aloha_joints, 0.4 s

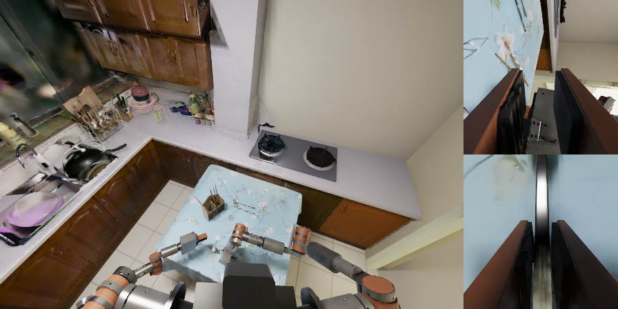R joints -47 103 26 -65 32 80 8, 297 88 55, 9 22 -97, 92 -38 0, 10. L joints -63 -58 121 -112 44 -11 -144, 360 213 152, 48 -85 -21, 10 -18 98, 17. Camera -71 32 1318, 69 3 -72, 3 -100 0
[-1.107, -1.007, 2.115, -1.963, 0.775, -0.187, -2.510, 0.23, -0.812, 1.800, 0.453, -1.129, 0.561, 1.401, 0.137, 0.14]

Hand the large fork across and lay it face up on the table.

[-1.107, -1.007, 2.115, -1.963, 0.775, -0.187, -2.510, 0.22, -0.841, 1.819, 0.440, -1.030, 0.545, 1.318, 0.079, 0.00]
